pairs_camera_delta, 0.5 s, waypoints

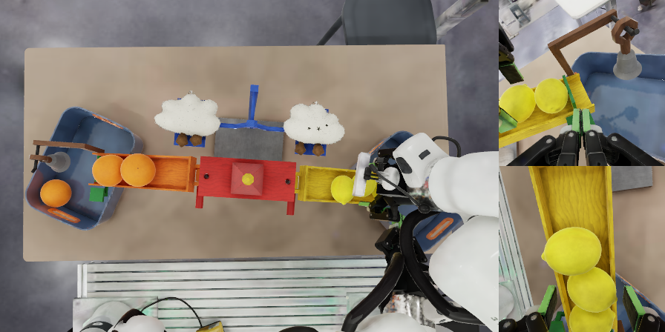R 258 42 728, -28 7 96, 17 -98 12, 75. L 333 122 739, 16 -83 54, 86 38 33, 0. Camera 931, 2 -3 -100

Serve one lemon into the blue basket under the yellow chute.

R: position x=-1 y=-3 z=+7 rotation rx=+0.0 ry=-0.2 rz=+0.0 grip=-52 | L: position x=-1 y=+0 z=+4 rotation rx=+0.0 ry=+0.0 rz=+0.1 grip=+1
